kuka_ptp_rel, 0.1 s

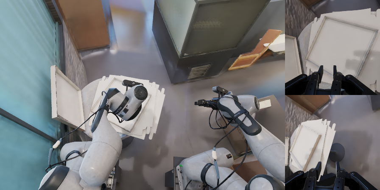R joints 22 -41 -46 -163 16 138 -31, 381 -318 266, 30 57 -77, 10 -82 -57, 38. L joints 6 -44 -42 -157 -3 130 -26, 352 164 292, 31 31 -90, 2 -95 -32, 28. Camera -130 33 1286, 47 2 -88, 8 -100 2

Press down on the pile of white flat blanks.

R: PTP_REL {A1 2.16, A2 1.08, A3 -2.48, A4 0.62, A5 1.68, A6 -0.35, A7 -1.30}
R: GRIP(37.6)
L: PTP_REL {A1 1.01, A2 1.27, A3 -1.96, A4 0.93, A5 0.42, A6 -0.15, A7 -1.09}
L: GRIP(28.2)
